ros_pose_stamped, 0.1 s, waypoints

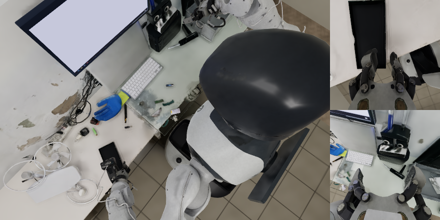R 459 -349 346, 78 22 -58, 26 -97 -2, 120. L 264 435 32, 50 -21 -84, -39 -92 0, 32. Camera 147 190 983, 14 -16 -98, -76 -65 0
right_pose: {position: {x: 0.4592, y: -0.3485, z: 0.3459}, orientation: {x: -0.883, y: -0.112, z: -0.451, w: 0.067}}
right_gripper: {position: 0.1202}
left_pose: {position: {x: 0.2642, y: 0.4347, z: 0.0322}, orientation: {x: 0.939, y: -0.193, z: 0.278, w: 0.057}}
left_gripper: {position: 0.0323}

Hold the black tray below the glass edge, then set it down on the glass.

left_pose: {position: {x: 0.2637, y: 0.4356, z: 0.0189}, orientation: {x: 0.938, y: -0.201, z: 0.277, w: 0.058}}
left_gripper: {position: 0.0319}
